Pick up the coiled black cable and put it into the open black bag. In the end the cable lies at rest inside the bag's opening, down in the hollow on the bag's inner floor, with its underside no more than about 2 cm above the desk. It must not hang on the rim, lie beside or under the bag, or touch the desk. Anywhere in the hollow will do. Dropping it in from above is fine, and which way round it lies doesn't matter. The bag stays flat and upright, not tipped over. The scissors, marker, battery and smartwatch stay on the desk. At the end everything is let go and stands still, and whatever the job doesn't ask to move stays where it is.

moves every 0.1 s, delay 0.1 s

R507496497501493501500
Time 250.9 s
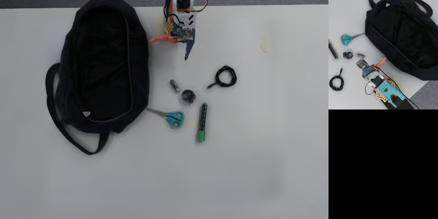C580 R509625310505583444600497504116

R513490494501487502500
R521489491504478504483
R526490489505472507483
R529493488507470509471
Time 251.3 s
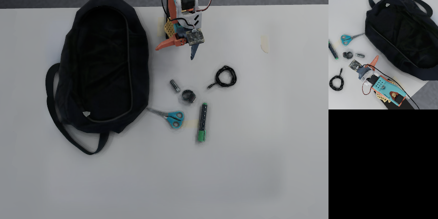C580 R517623307514588455595502532101

R530494487508469510481
R532497486508469511471
R534498485507470511480
R536502484508470511472
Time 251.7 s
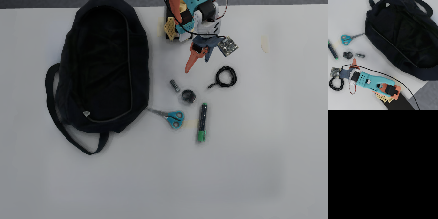C580 R530622302516595474570508571067

R537506483509470511482
R533512485507476509487
R529515487504483505495
R519514492501491502500
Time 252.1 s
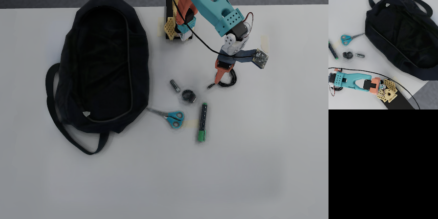C580 R544627296508599490539506592048

R510513495499496500500
R504507497
R502501498
R502498498
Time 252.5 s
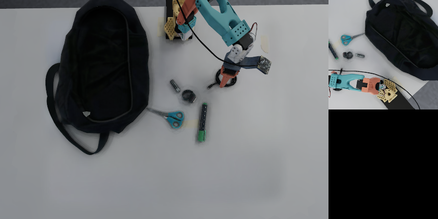C580 R546630296507599492537505593048

R501498498
R501499498
R501499498
hold
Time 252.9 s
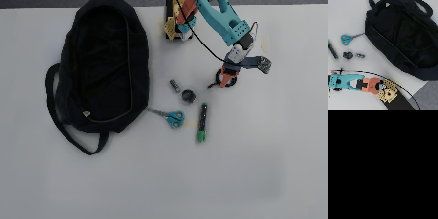C580 R546630296508599491536505593048

R501502499
R501505499
R500508500
R500508500500499500500
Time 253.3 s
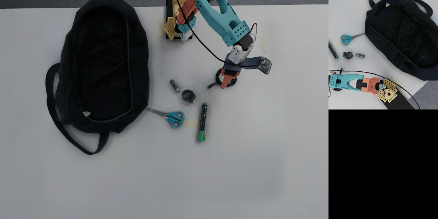C580 R547632295509599489536507593048

R499508501
R499508501
R499508501
R499508501
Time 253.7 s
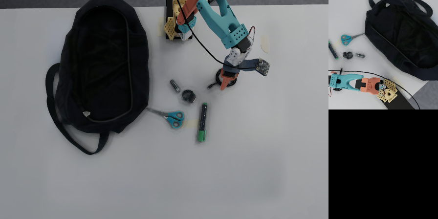C580 R547634295510599489536507593048

R499509501
R499509501
R499508502
R499508502
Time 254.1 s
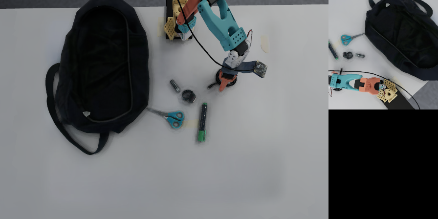C580 R547636294511599488536507593048

R498510502
R500500500500500500500
R500500500500500500500
R499503501
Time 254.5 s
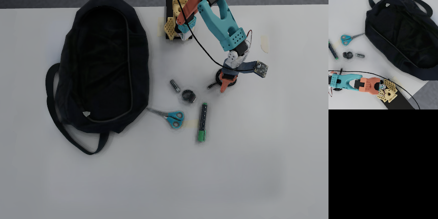C580 R548636293512598486536509593048

R499502501
R497500498501502501474
R496499494501503501474
R496500496501503501462
R497500498501502500475
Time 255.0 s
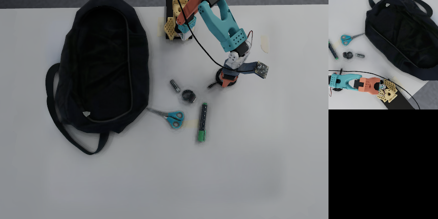C580 R548636292512598486536508593012

R497501500501501501488
R497501500501501501491
R497501499501501500491
R498501500501501501491
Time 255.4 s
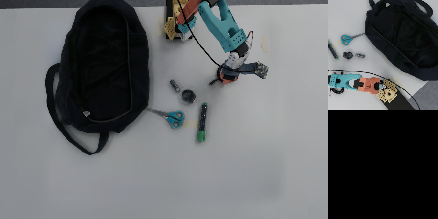C580 R548636293512598487536508593009

R498493500
R498484500
R500472498
R502463497497500498491
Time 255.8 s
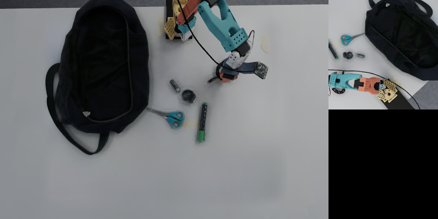C580 R547632294508599491537506593009

R501476497497500498491
R501492497
R500498498
R500498498
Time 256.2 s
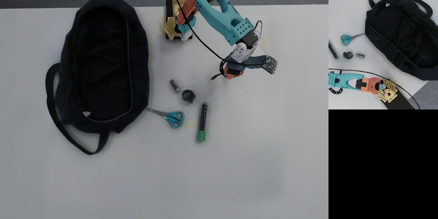C580 R547626293510599489537507593009

R500498499
R500498499
R501498499
R500498499
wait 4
R493493495500504500491
R486486490500508500491
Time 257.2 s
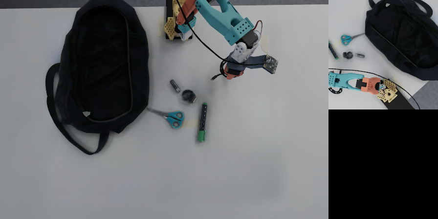C580 R546625292509599489539507592009

R474482481499515499491
R464481477498520499491
R451484476498525499491
R445488477499527499491
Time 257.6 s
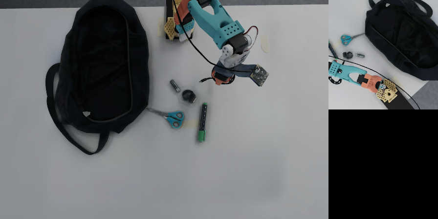C580 R531618283507599485563507578009

R440494483499528499491
R438498488499528499491
R437502496500528500491
R437502500500528499491
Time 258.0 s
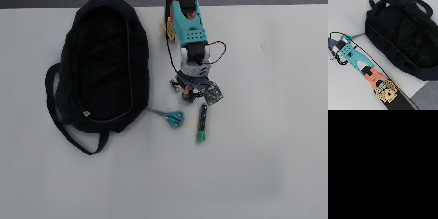C580 R505614277501598480589509544009

R437502507501528499491
R438502512500528500491
R440503519499527500491
R442503524500526500491
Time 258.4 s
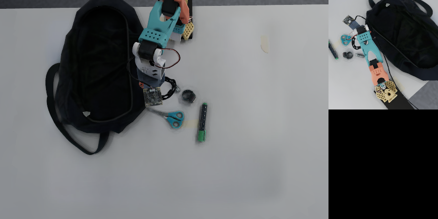C580 R478615282493598480600508505009

R444502529499526500491
R447502534498526501491
R450502539497526502491
R453503542498526502491
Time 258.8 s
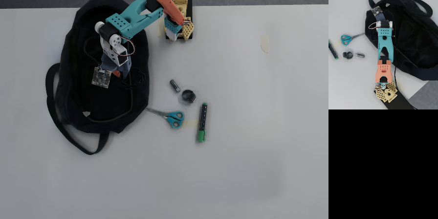C580 R455615296484597482593509466009

R458505547498525502491
R462508550498524503491
R471515545500521500491
R479522539501517497491
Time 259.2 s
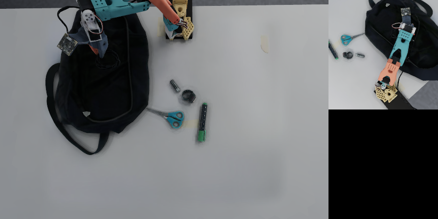C580 R439617316475596487576511435009

R486527527501511496491
R492529518501507495491
R497527508501503496491
R499523504
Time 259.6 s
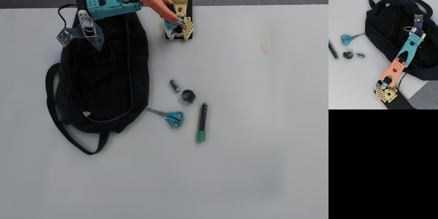C580 R434627324477597491567509427009

R501517501
R502513501
R501508500
R501504500
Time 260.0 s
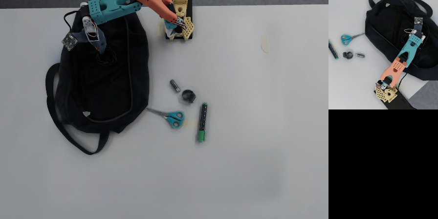C580 R434632324478597491568509427009

R500503500
R500503500
R501504501
R501503501
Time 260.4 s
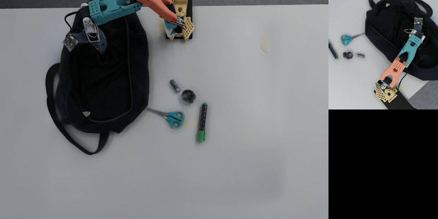C580 R434632324479597492568509427009

hold
hold
hold
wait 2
R500500500500501500521
